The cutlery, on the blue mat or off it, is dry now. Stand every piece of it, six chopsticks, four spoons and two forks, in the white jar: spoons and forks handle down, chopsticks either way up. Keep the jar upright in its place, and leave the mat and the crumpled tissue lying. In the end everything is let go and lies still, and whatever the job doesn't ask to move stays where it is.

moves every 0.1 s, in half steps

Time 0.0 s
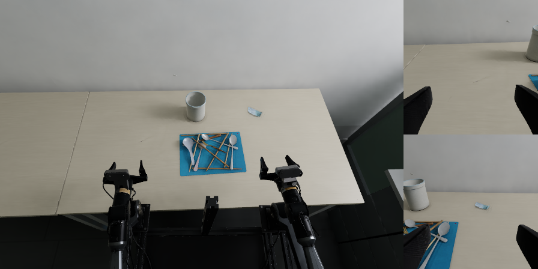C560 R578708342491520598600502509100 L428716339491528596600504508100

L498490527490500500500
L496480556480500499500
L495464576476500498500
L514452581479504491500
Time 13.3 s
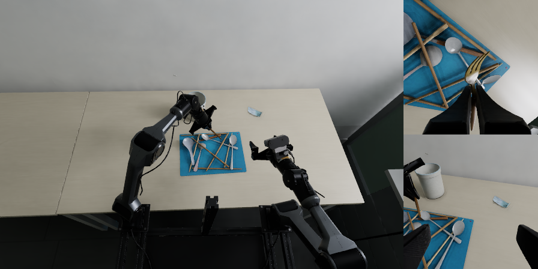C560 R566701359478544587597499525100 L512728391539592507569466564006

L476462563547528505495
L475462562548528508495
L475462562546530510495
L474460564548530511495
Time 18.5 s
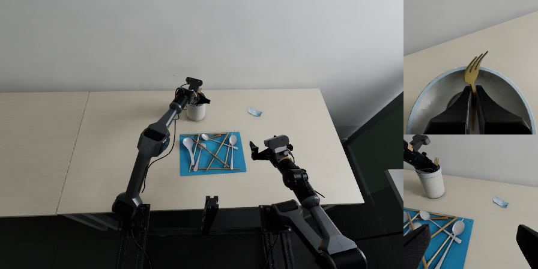C560 R566701359478544587597499525100 L501734440528577558593494463005

hold
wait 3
L500498500500500500519
L500498500500500500519
L495482493500500500512
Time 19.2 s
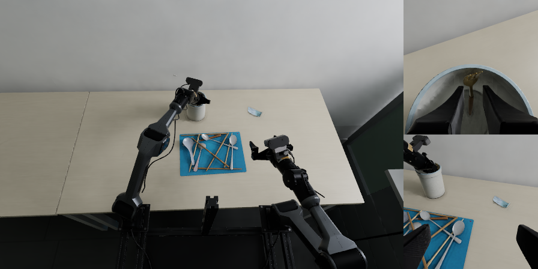C560 R566701359478544587597499525100 L501735440528577558593494463022

L493468486
L488442474
L482422465500500503500
L475424448492506509500
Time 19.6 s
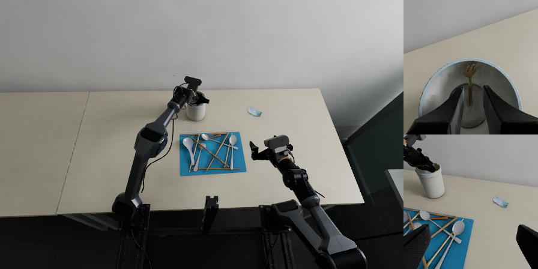C560 R566701359478544587597499525100 L499728436527578556593494463023

L468436435484510516500
L470458439483510517500
L466482434476514519500
L462498427471516520500
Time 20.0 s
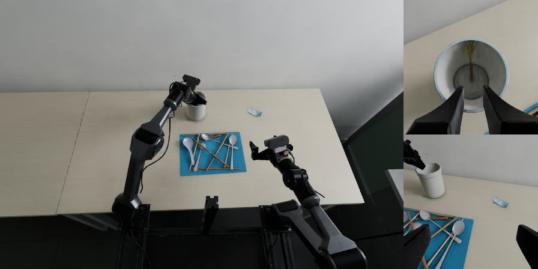C560 R566701359478544587597499525100 L494723426523586546591498458023

L472502443475512515500
L469510443474510507500
L464518440472510500500
L465518445473510498500
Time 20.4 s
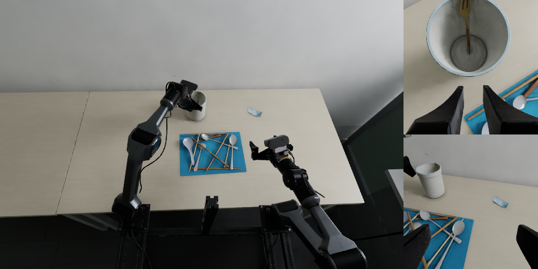C560 R566701359478544587597499525100 L489726416521593530588495453023

L467522442471508492500
L467528436469506487500
L473522444475504487500
L476524441474502481500
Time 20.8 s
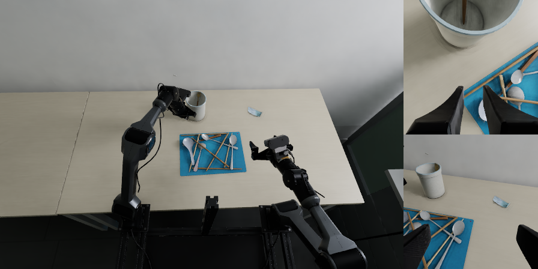C560 R566701359478544587597499525100 L484732408527595515587483453023

L475524436472498474500
L482516449478498479500
L484514453479496478500
L484514453481496476500
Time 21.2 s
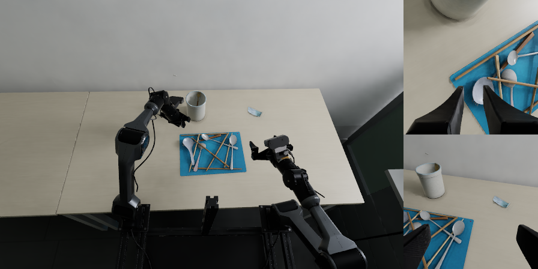C560 R566701359478544587597499525100 L480738398539592500585464461023

L489512457485496477500
L491516470487498484500
L496518483492500488500
L498518490494500492500
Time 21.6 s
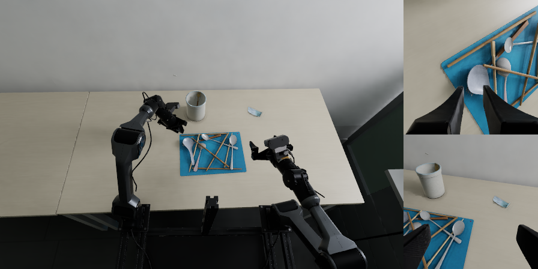C560 R566701359478544587597499525100 L478740392546588493582454465023

L499522492492502494500
L498522493493502496500
L498520493495502496500
L498518493495502496500
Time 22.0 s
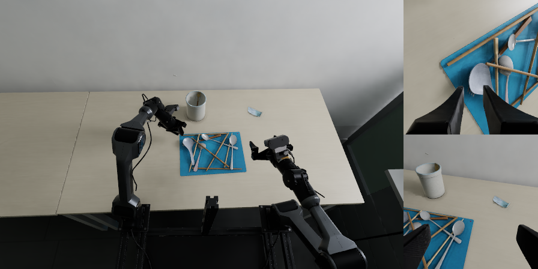C560 R566701359478544587597499525100 L478744391549587490581451467023

L498518493495500496500
L498518493495500496500
L497514497
L498508499
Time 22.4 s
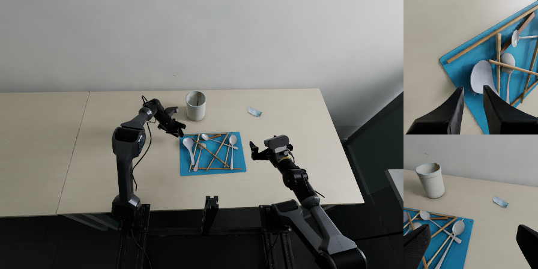C560 R566701359478544587597499525100 L478746390550586487580449469023

hold
hold
hold
hold
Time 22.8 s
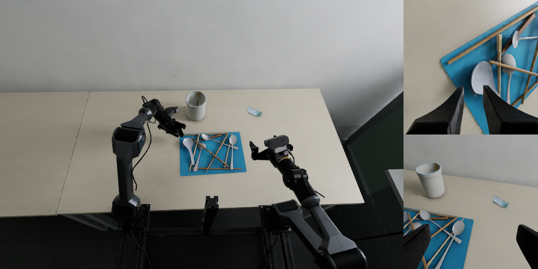C560 R566701359478544587597499525100 L478747390550586488580449469023

hold
hold
L503508500496510502500
L506514499493518505500
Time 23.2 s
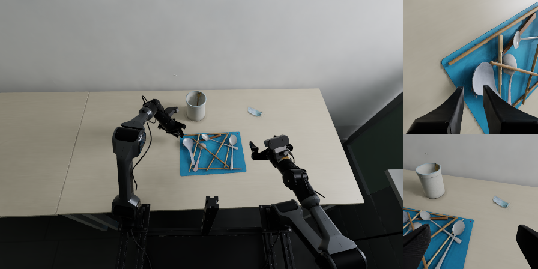C560 R566701359478544587597499525100 L478747390550585488580448468023

L512522495495516503500
L513524490496512505500
L515516489497508503500
L512514492500506503500
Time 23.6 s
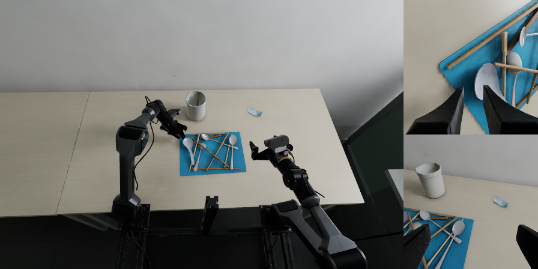C560 R566701359478544587597499525100 L479751390549585482578448466023

L509514495
L511516496
L512518495
L514518493
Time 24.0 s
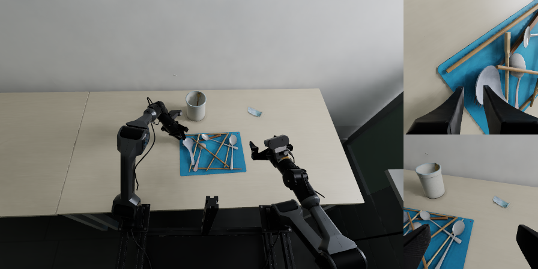C560 R566701359478544587597499525100 L480754390548586483579449465023

L514516493
L512512495
L509506495
L508502496
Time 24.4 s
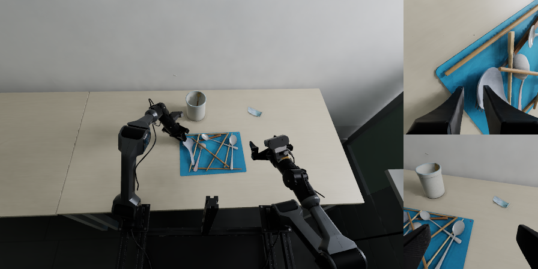C560 R566701359478544587597499525100 L481756389548586483579449465023

L507500495
L507500495
L508500496
L507500498
hold
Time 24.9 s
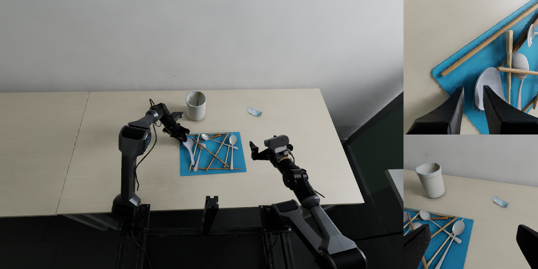C560 R566701359478544587597499525100 L482756389548586482578449464023

hold
hold
hold
L499498502500500500477
L499498502500500500477
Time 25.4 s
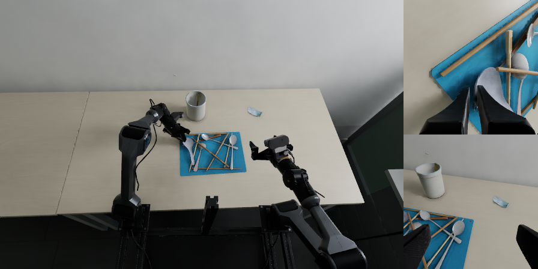C560 R566701359478544587597499525100 L482756388548586482578449464006

L499498502500500500491
hold
L491478492
L483460483
L480418481501500498498
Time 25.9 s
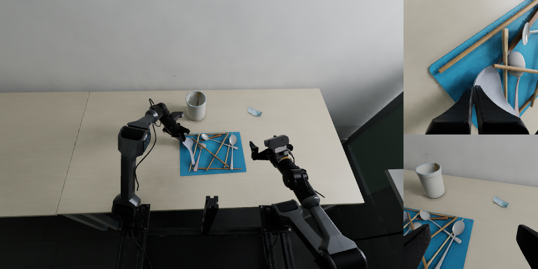C560 R566701359478544587597499525100 L482753388548586483578449463003

L481384482504500498498
L483410486
L488450490
L489484494
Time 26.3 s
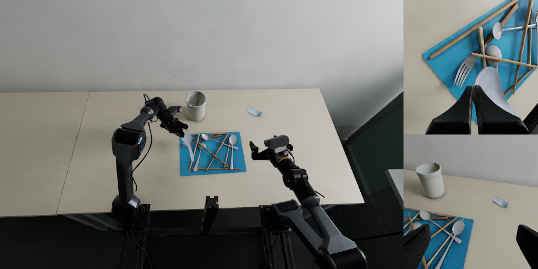C560 R566701359478544587597499525100 L481741386549586485577449462003

L489494494
L490494497
L490492497
L493494496
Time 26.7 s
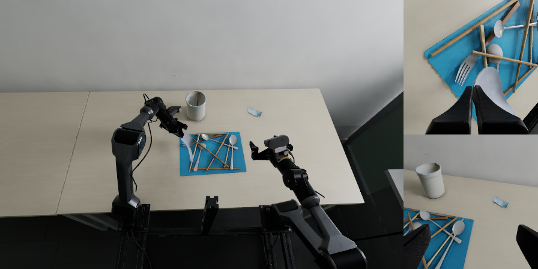C560 R566701359478544587597499525100 L480741386549586484577449462003

L496494499
L498496499
hold
hold
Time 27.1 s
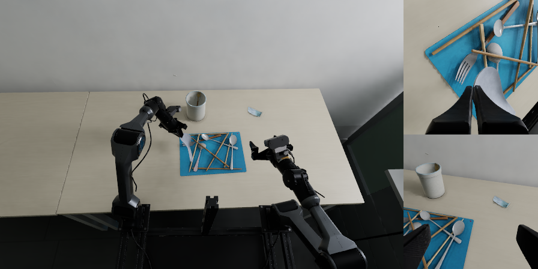C560 R566701359478544587597499525100 L480740386548586484578449462003

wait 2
L500466510516502500498
L498432519531504500498
L500422538543504507498
L498432556550504512498
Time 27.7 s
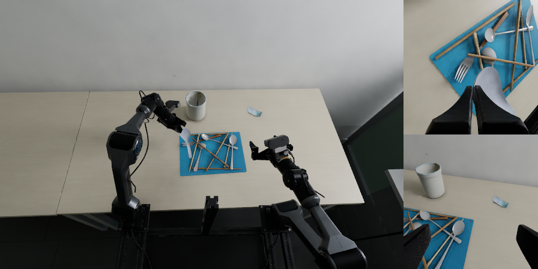C560 R566701359478544587597499525100 L479730388547588496578456455003

L501442571550504518498
L505442576550504518498
L508434579551502516498
L511428579551500516498
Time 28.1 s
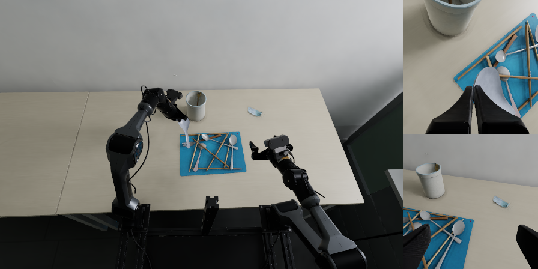C560 R566701359478544587597499525100 L478721399538591518580478444003

L515420580553500515498
L516414578554500513498
L520406576556500510498
L523402576556500507498
